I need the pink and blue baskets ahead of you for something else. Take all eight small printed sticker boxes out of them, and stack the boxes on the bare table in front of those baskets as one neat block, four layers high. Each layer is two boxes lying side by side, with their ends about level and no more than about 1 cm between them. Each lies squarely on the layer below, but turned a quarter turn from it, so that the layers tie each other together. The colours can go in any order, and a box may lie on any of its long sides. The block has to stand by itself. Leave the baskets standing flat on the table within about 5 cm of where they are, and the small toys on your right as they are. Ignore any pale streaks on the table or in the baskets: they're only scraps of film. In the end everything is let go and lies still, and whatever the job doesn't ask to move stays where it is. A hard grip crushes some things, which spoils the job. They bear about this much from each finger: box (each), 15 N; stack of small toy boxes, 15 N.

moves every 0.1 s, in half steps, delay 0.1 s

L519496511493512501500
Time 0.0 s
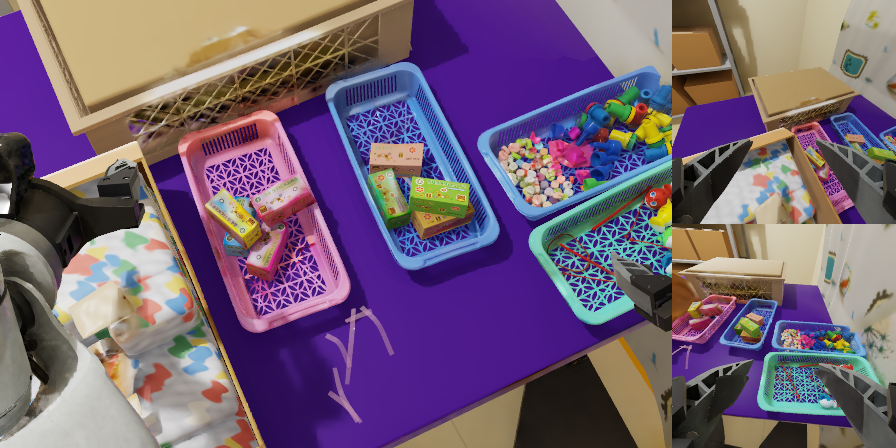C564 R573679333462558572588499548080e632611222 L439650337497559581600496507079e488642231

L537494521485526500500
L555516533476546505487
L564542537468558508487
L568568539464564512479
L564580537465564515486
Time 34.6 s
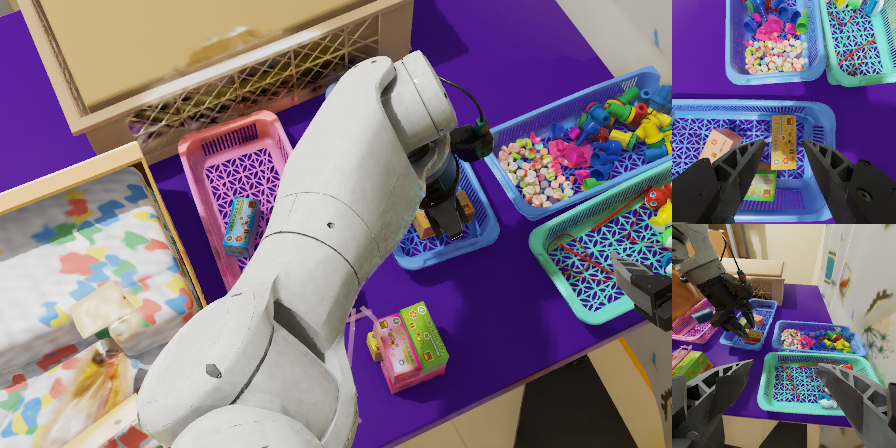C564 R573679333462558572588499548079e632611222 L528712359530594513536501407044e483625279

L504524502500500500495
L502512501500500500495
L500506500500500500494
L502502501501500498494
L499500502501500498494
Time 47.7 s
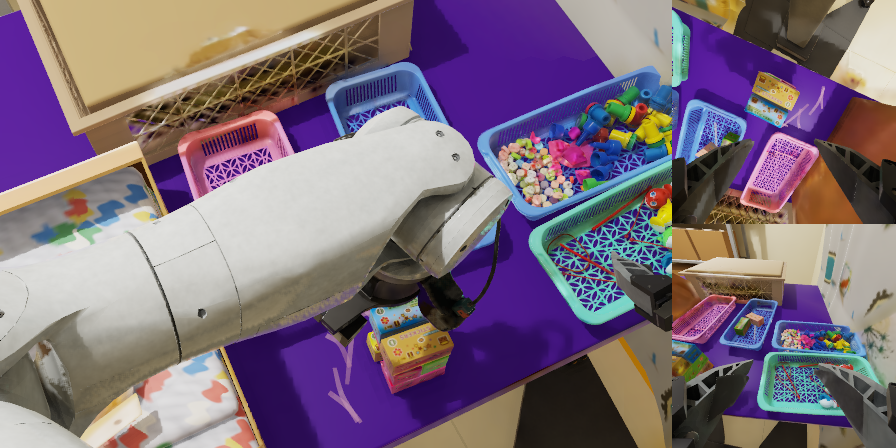C564 R572680333461559571588499548080e632613225 L504683320493600505437500423075e446599272

R429514562488468488490 L435436524489430475500
R411530578481454483490 L437436523492430473500
R401530596486448478482 L436438520496428470500
R403538599487446475486 L435442517499428469500
R404542598489444471483 L433444518503430469500
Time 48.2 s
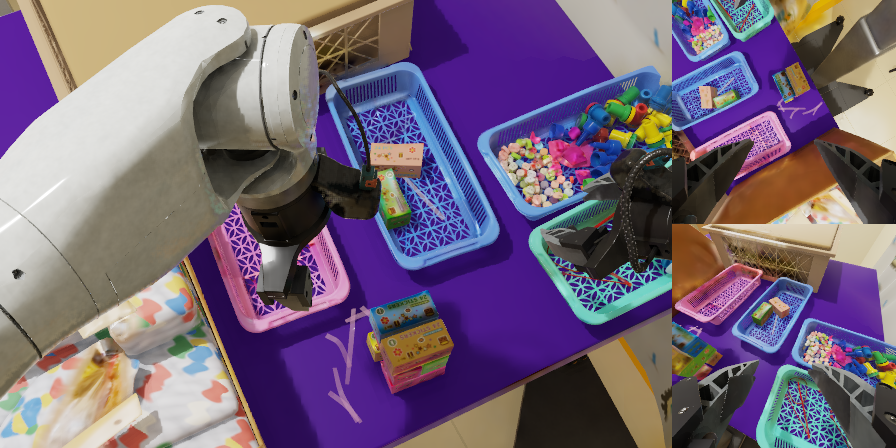C564 R553689346451576543565499576062e632629258 L489668324519598499496500400075e436592257

R410546600490444467490 L433444518507430468500
R407546601495444467495 L429446517511428470500
R409546602498446466500 L429448517514430473500
R413538593500456471500 L433456514515436476500
R419530584502462475500 L436464511516440479500
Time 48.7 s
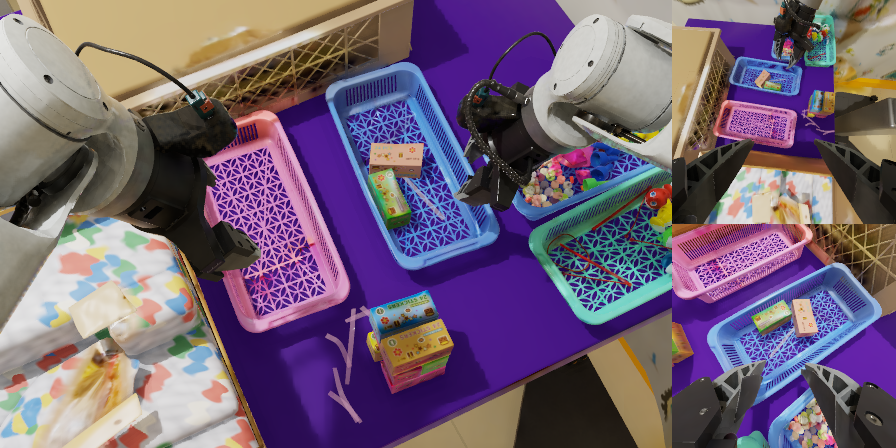C564 R530704366462591512520496598049e614628307 L472654328538588527556500417075e430588235

R440520561503476484500 L449480506512456488500
R456510544503490493500 L464492502508472492500
R481506522 L487496501504488495500
R493500506 L494498499
L501496503
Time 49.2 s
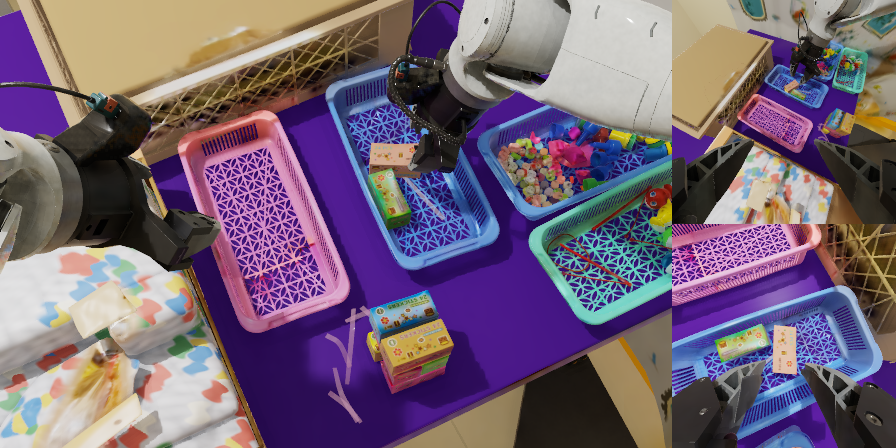C564 R519708378469595508505493600049e591621320 L463651330536582544577500437075e430584223

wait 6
R497516501
R496532500498498499500
R494542499
R494540504
R497528503501500498495
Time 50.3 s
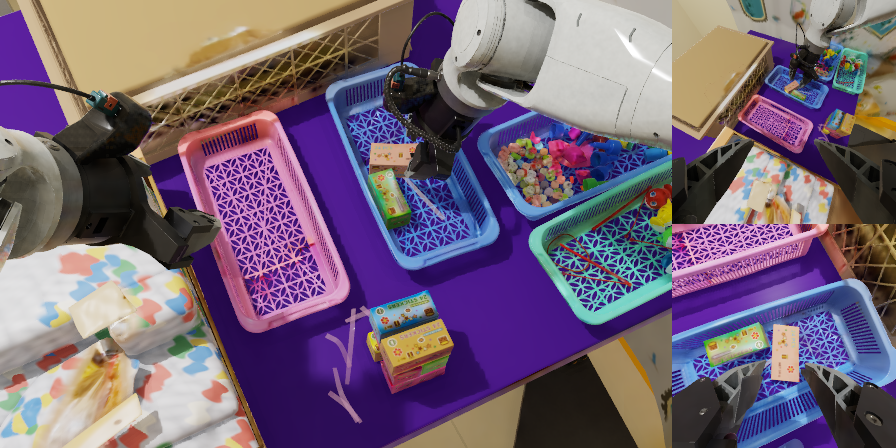C564 R518714378469595507504494600049e586620320 L463650330536582544577500437075e430584223

R497514501501500498495
R497504501500500500494
R497502501500500500494
R500502500502500501494
R498502499501500503494
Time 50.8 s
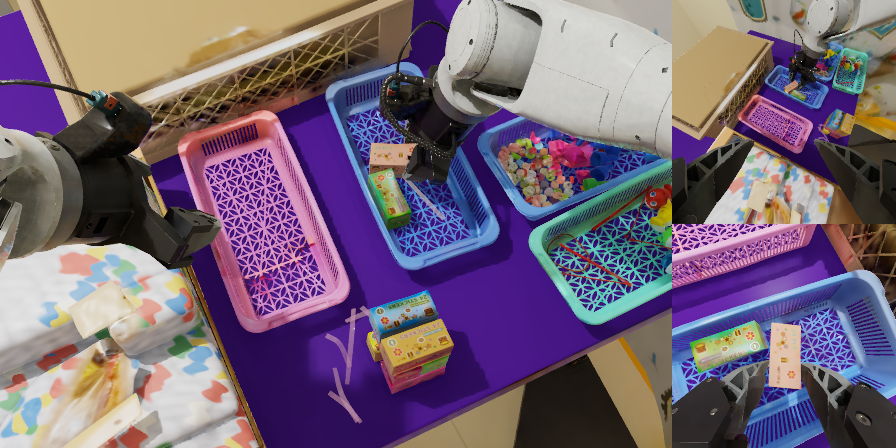C564 R518717378470595508504493600040e582620320 L463650330536582544577500437075e430584223

R503502499500500500494
R502502501500500500494
R500500500500500500494
R498500499500500500495
hold
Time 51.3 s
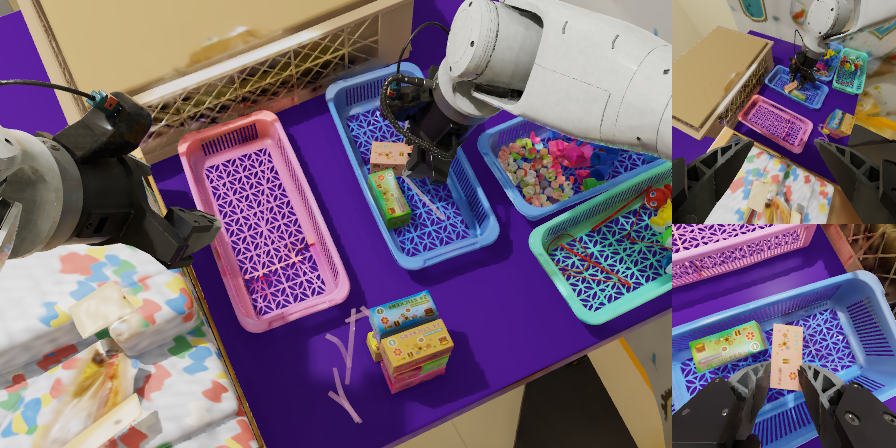C564 R518717378469595508504493600032e583620320 L463650330536582544577500437075e430584223

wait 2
R500500500500500500507
R500474500
R500446500
R495410487501482503500
R491390470499464502500
R484390451502446501500
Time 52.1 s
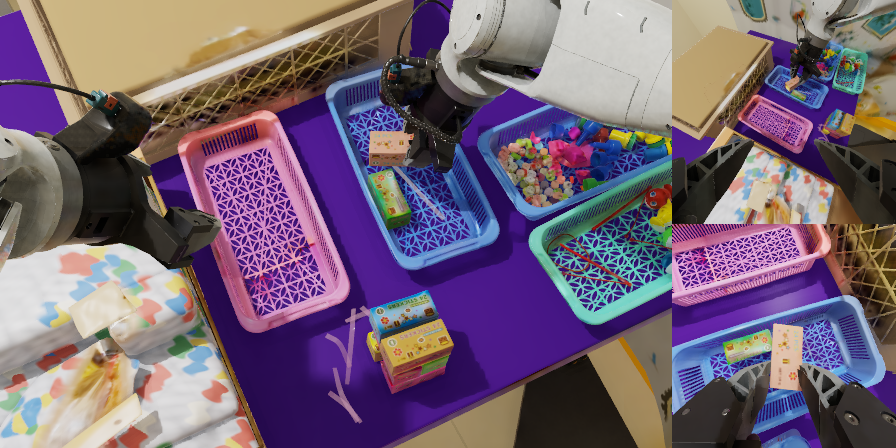C564 R517704375469595504496495600031e590619322 L463650330536582544577500437075e430584223

R478396440504434502500
R477416429501430503500
R479430429502430501500
R480446426500430500500
R479452425500432500500
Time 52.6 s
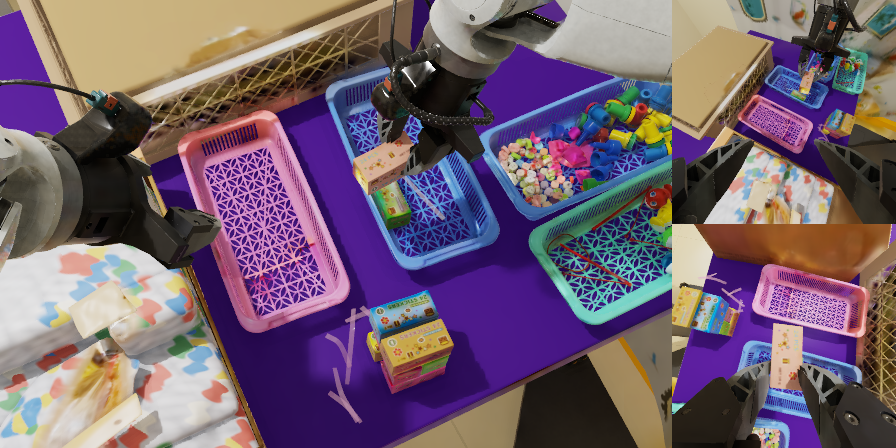C564 R512682357471594485441494580031e597611328 L463650330536582544577500437075e430584223

R479464423500432500500
R481470419500430500500e474466519
R486484419500430500500e470464519
R489490425503430499500
R494506421500430500500
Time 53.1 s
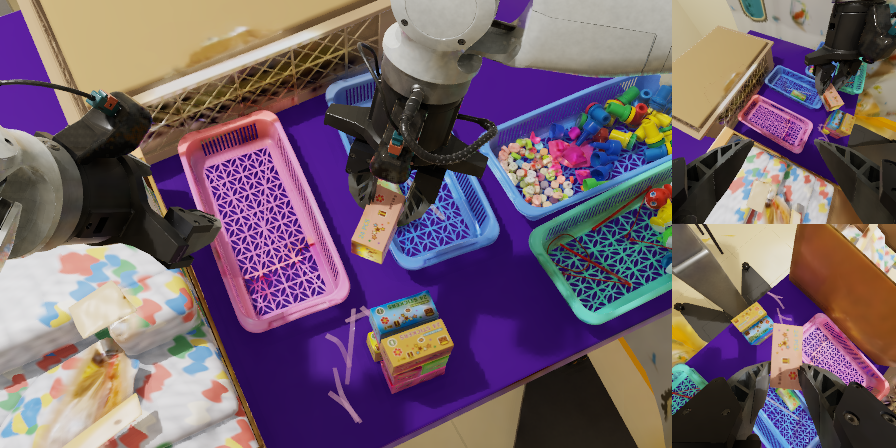C564 R507675337485594470405495530031e591605332 L463650330536582544577500437075e430584223

R496516420498430499500
R510542428499436497500e462484503
R516558435499440497500e464484502
R527556464502458496500
R520546478501476498500
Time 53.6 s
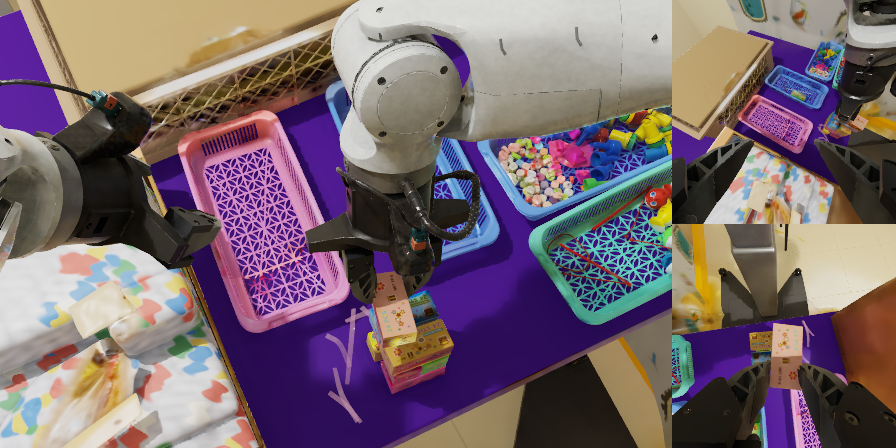C564 R508684319504594466404495474031e582602332 L463650330536582544577500437075e430584223

R515526491501490498500
R504510495e496488505
R500500500e497486507
R502498505
hold
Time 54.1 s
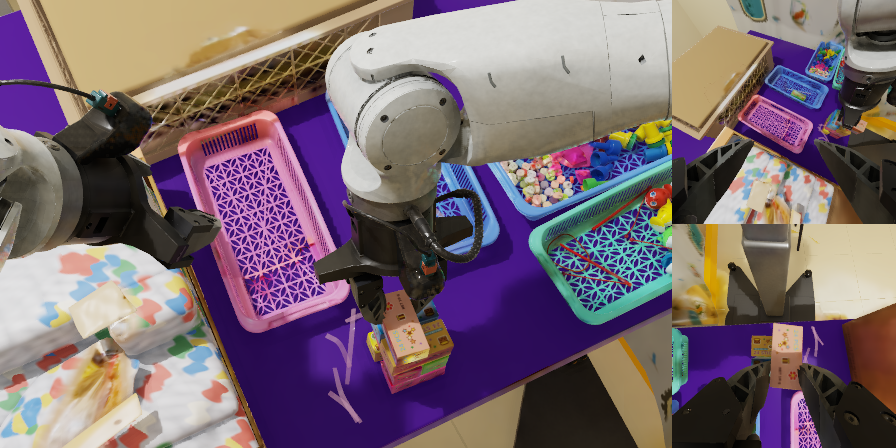C564 R510688317507594466406495467031e580602331 L463650330536582544577500437075e430584223

hold
hold
hold
R498508504497496501500
R495514507497492501500
R494520504498494499500
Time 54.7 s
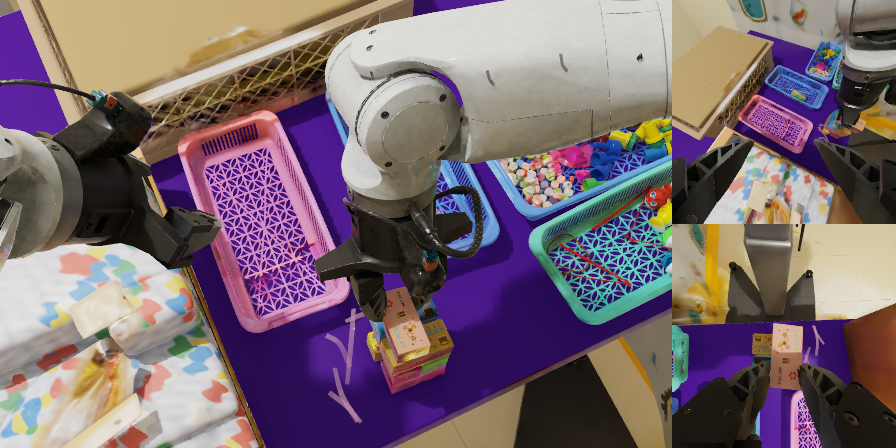C564 R510689318508594466407495465031e580602331 L463650330536582544577500437075e430584223

R496520500e479486502
R498516499e484480506
R504508506
R501504503502498501516
R498502499500498500516
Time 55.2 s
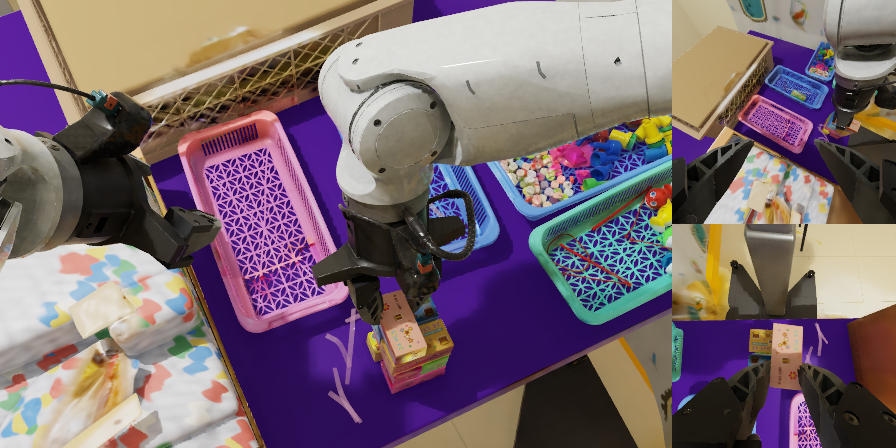C564 R510692318509594466407495463034e577600331 L463650330536582544577500437075e430584223

R500500500500498500510
Re497490503
Re497490503
hold
hold
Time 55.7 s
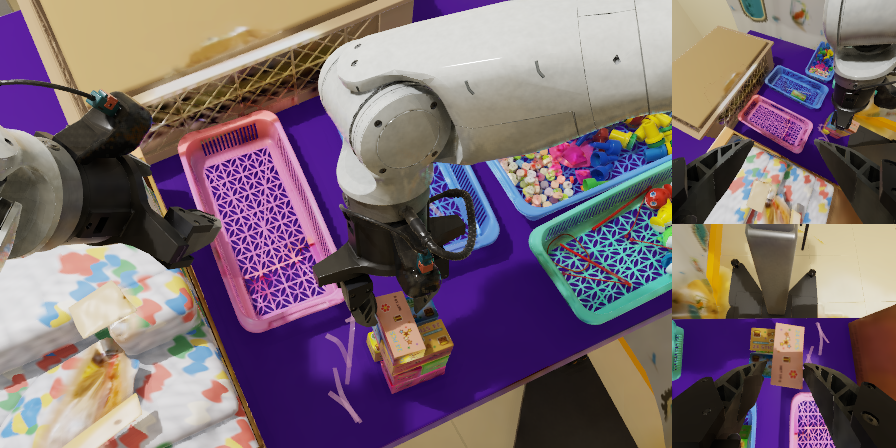C564 R510692319509594466407495463046e576599332 L463650330536582544577500437075e430584223

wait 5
R500476504
R498450510500502500500
R499458537504532502507
R500480555508560501507
R508506565507570499514e547494512
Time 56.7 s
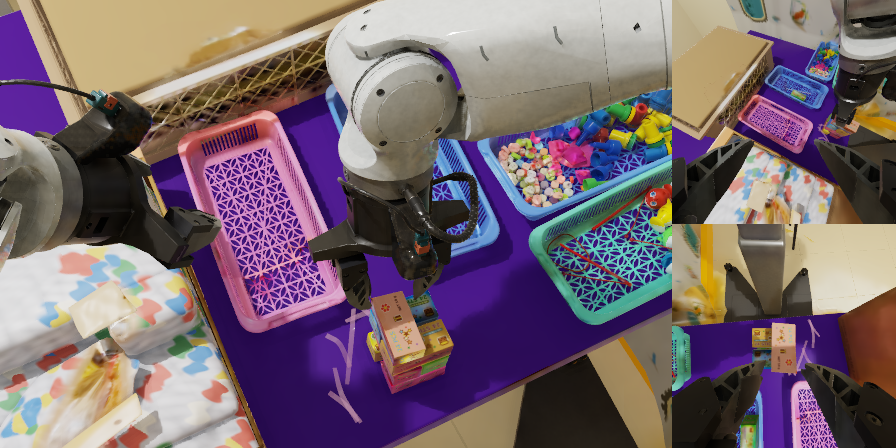C564 R509686322503594467403495477051e579596334 L463650330536582544577500437075e430584223

R505516563507570499511e537502505
R510530572509572495515
R510534570507572494510
R510540570505572493509
R508542571505572493505
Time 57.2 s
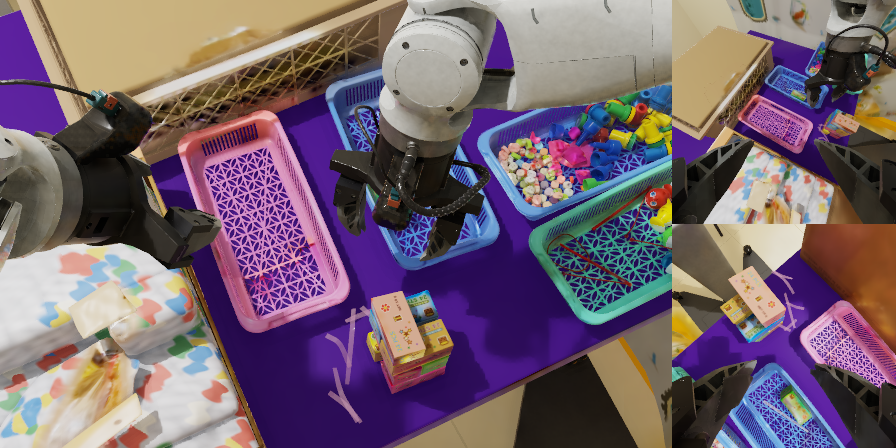C564 R510691339487596477408497540072e587598334 L463650330536582544577500437075e430584223

R510548572505574493500
R510552572503572493500
R509552568501566494500
R507550564501560494500
R506542546501544494500
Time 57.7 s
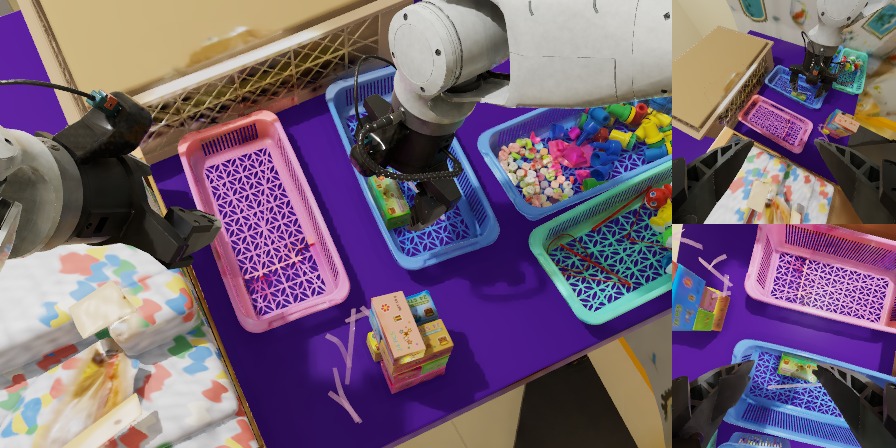C564 R512703358482598491449499586076e585605331 L463650330536582544577500437075e430584223

R504532530500530496500
R502516514501514498500
R503506503
hold
hold
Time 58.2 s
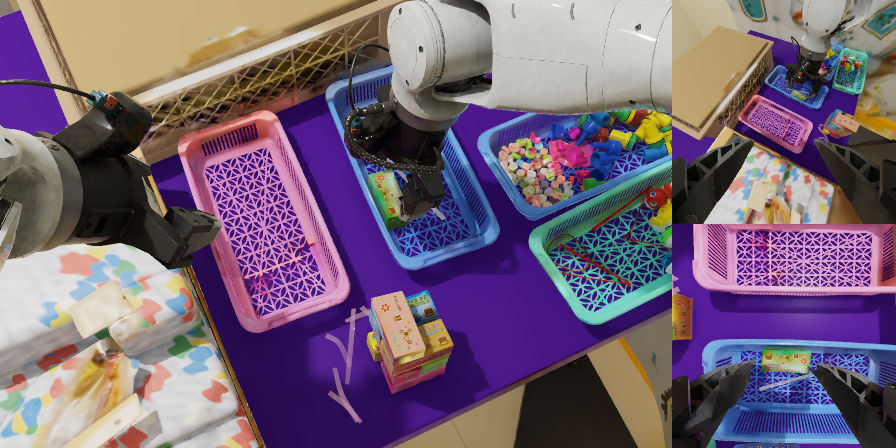C564 R512708364483598495465499594076e580608328 L463650330536582544577500437075e430584223

R504502502
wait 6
R499514502
R499530502500502500500
R495536496
R494538493
R495526496497500501495
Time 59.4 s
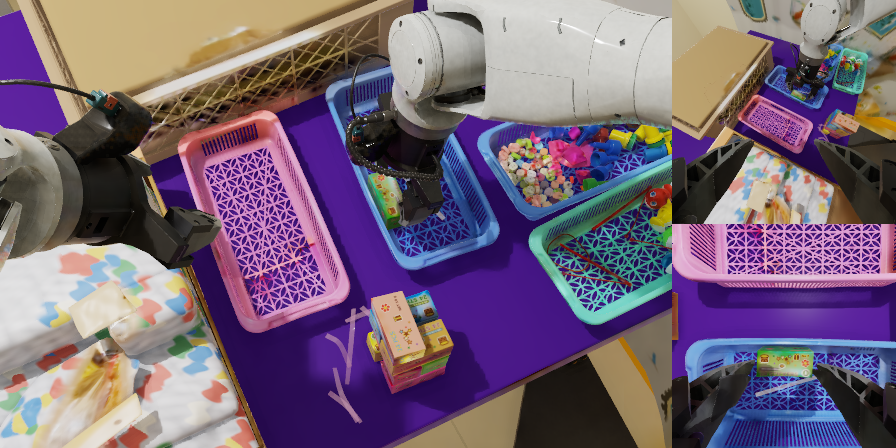C564 R512714364483598495466499594076e577610326 L463650330536582544577500437075e430584223

R497514497498500499495
R497504497500500500494
R496502494500498500494
R497500497500498500494
R498500499500498500494
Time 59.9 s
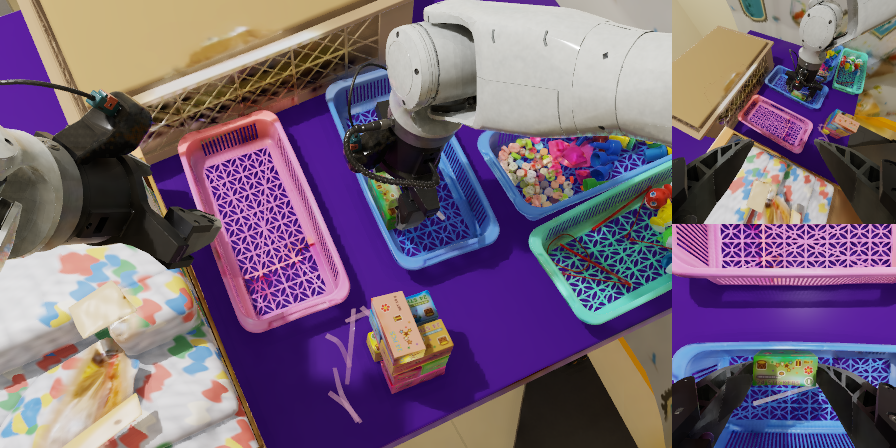C564 R512716364483598495467499594067e573611324 L463650330536582544577500437075e430584223

R497500497499498502494
R497500497500500500494
R499500497500500500495
hold
hold
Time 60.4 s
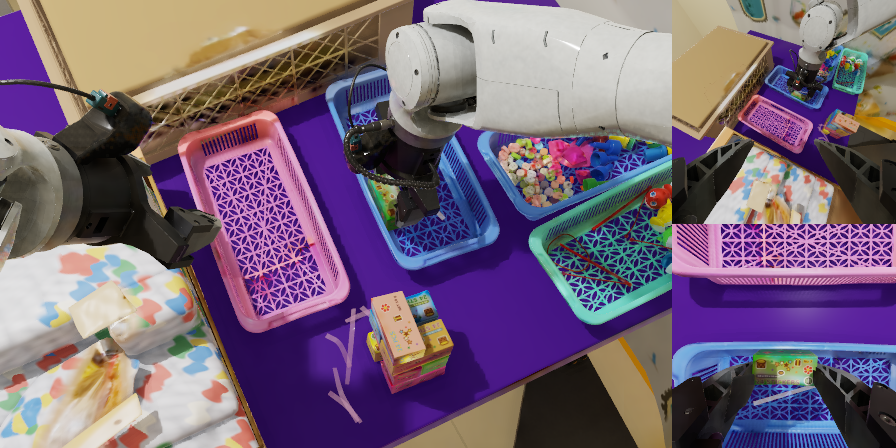C564 R512716364483598495466499594060e574611324 L463650330536582544577500437075e430584223

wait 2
R501470498
R502442495
R513406475499500502495
R521386452499500502507
R531392424
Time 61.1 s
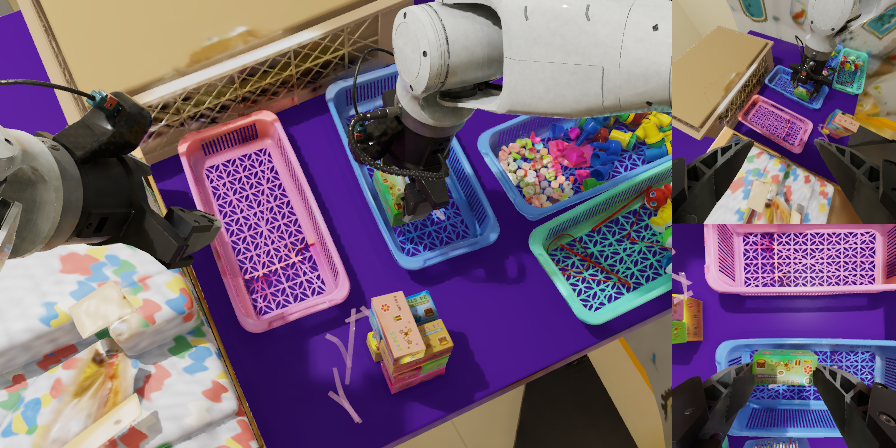C564 R514704359484599494468500595060e586608329 L463650330536582544577500437075e430584223

R535408406
R536430389
R531440380
R516458376
R500470377
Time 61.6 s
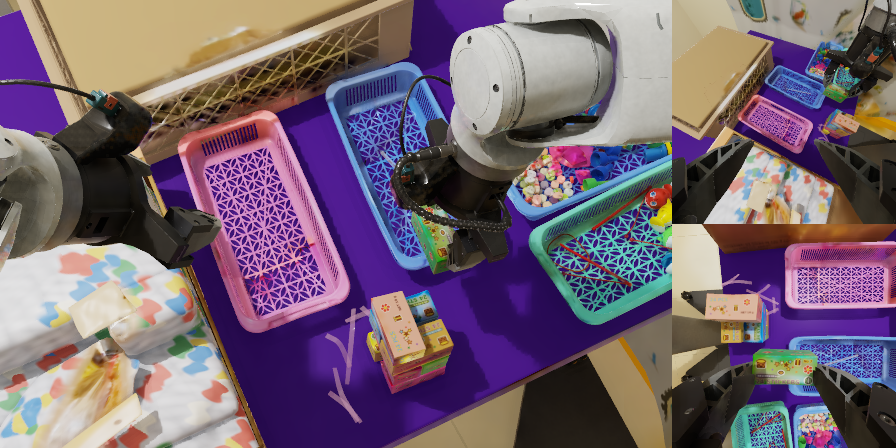C564 R522685334483598494467500595060e607602332 L463650330536582544577500437075e430584223

R499480414504498495500e454398545
R495486428503498493500e445426530
R497494463504496495500e464460517
R499496493
hold
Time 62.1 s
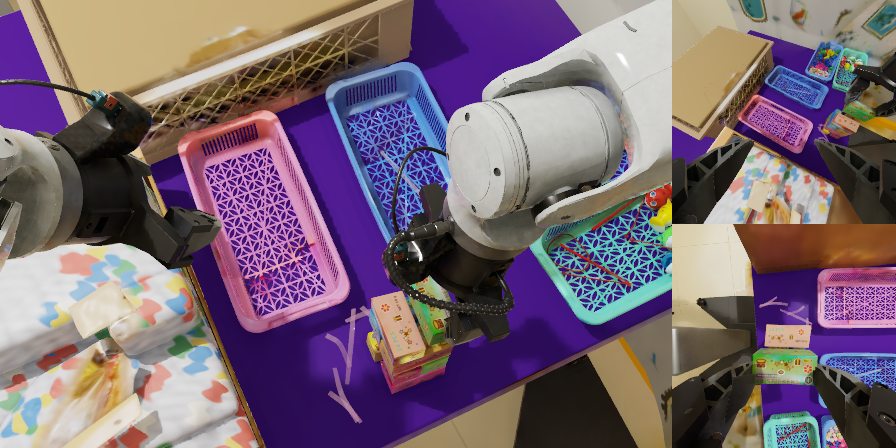C564 R520682317484598493467501594060e601588338 L463650330536582544577500437075e430584223

hold
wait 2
R502518505
R503536508503502499500
R505542502
R502538496e474492504
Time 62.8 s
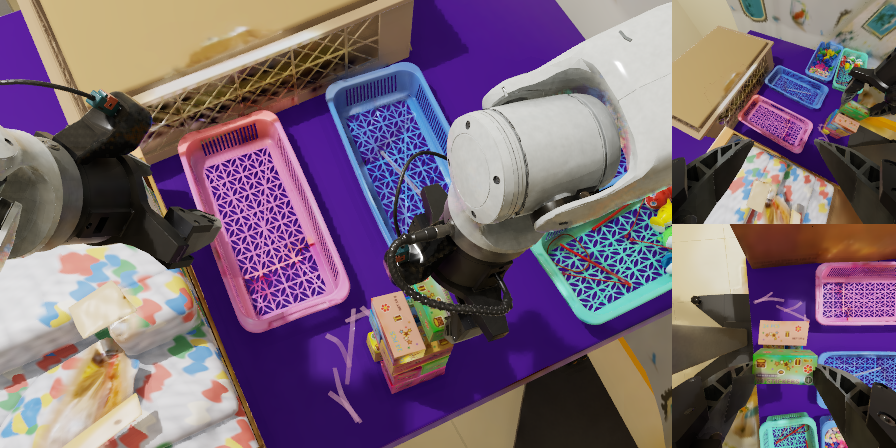C564 R521685318484599495467499594060e600589337 L463650330536582544577500437075e430584223

R499530497e471480507
R501522507
R500514504
R500510500
R499506497498500499516e478476506
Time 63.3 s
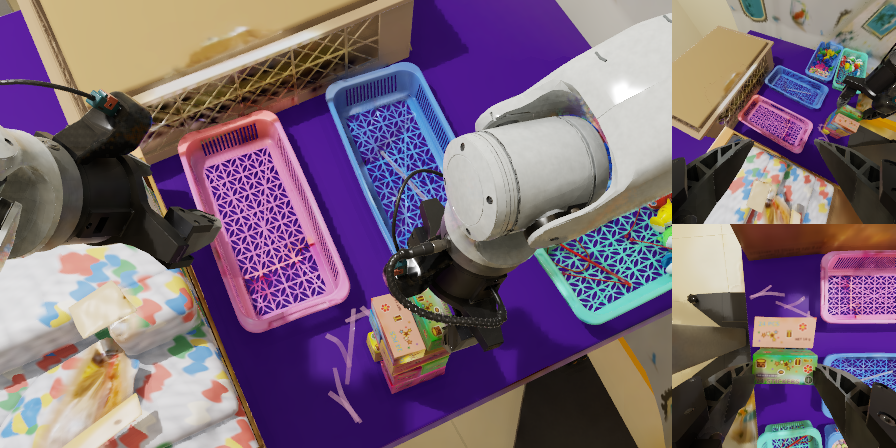C564 R521691318484599495467500594060e596588338 L463650330536582544577500437075e430584223

R498504499500500500516e473468508
R499498508503498499510
hold
hold
hold
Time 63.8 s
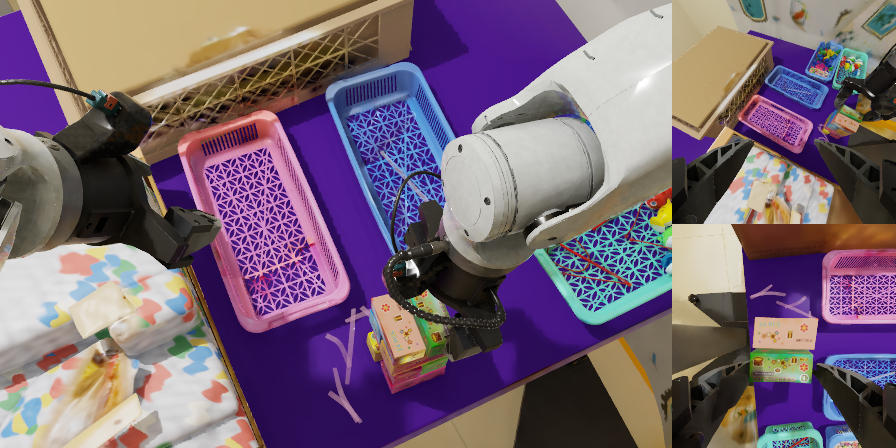C564 R521692318484599494467500594075e594583339 L463650330536582544577500437075e430584223

hold
R503476499
R506452501
R544434500
R583430495e581426499
R602444493e589424491
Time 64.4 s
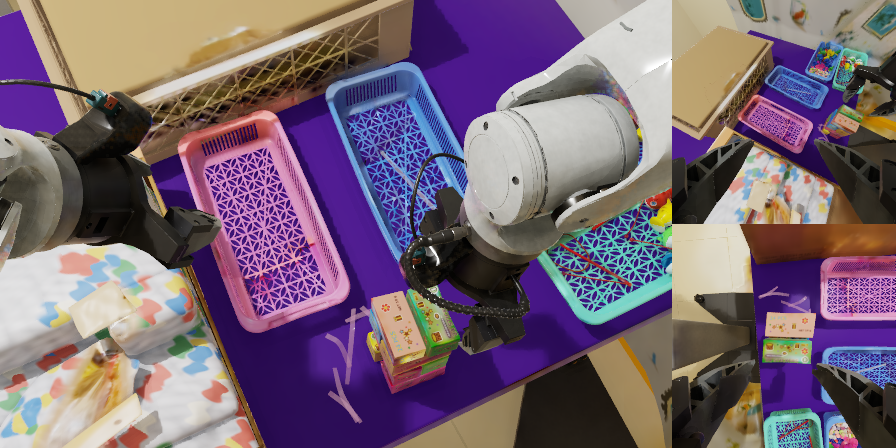C564 R527683317484599494467501594075e600578339 L463650330536582544577500437075e430584223

R598454495
R573472498
R550484496
R525492498e516476494
R510496498e501482498
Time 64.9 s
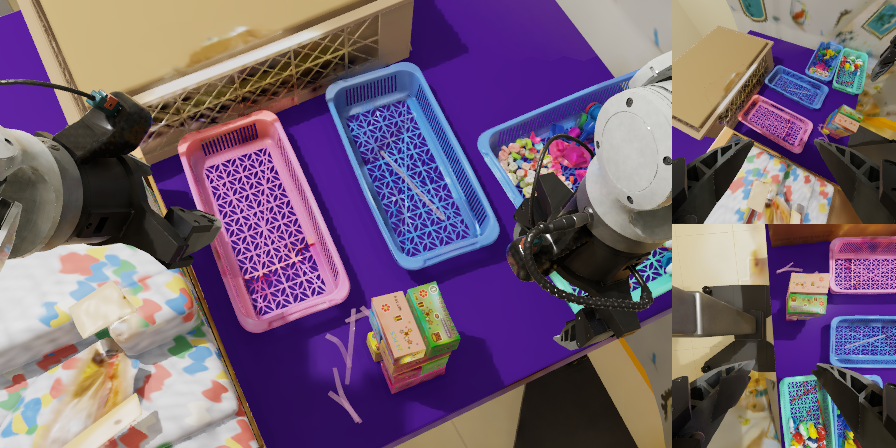C564 R545675316484599494467501594075e617567336 L463650330536582544577500437075e430584223

hold
hold
hold
hold
hold
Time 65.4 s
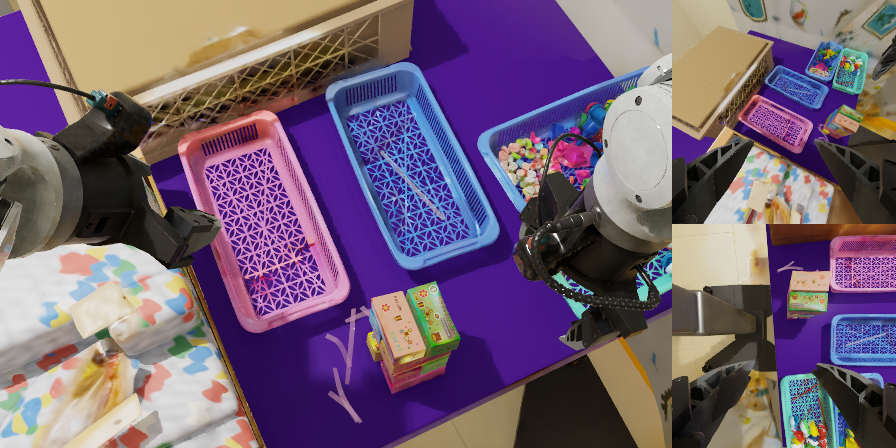C564 R546674316484599494467500594075e617565336 L463650330536582544577500437075e430584223

hold
hold
hold
hold
hold
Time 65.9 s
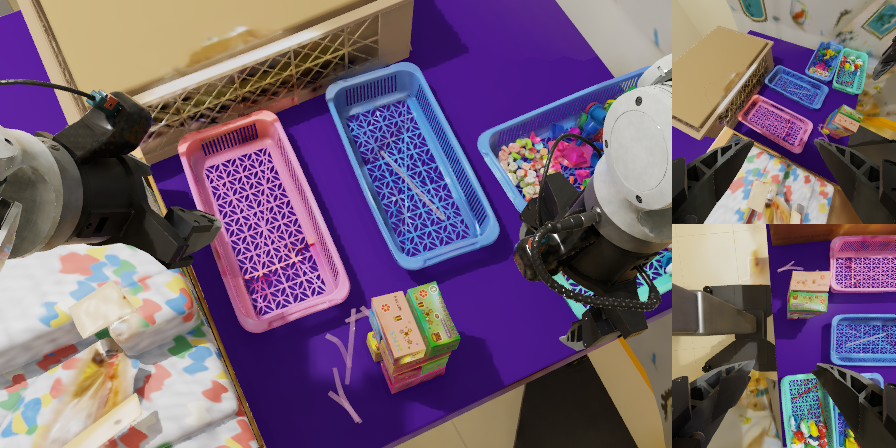C564 R546674316484599494467500594075e617565336 L463650330536582544577500437075e430584223

hold
hold
hold
hold
hold
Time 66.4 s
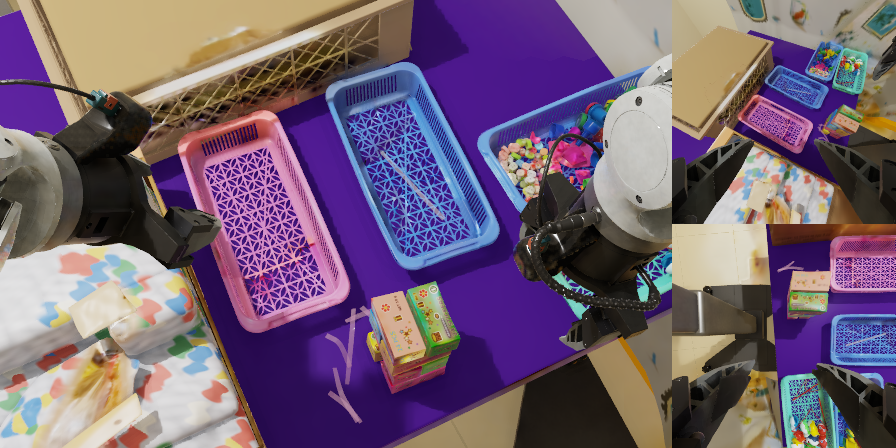C564 R546674316484599494467500594075e617565336 L463650330536582544577500437075e430584223

done
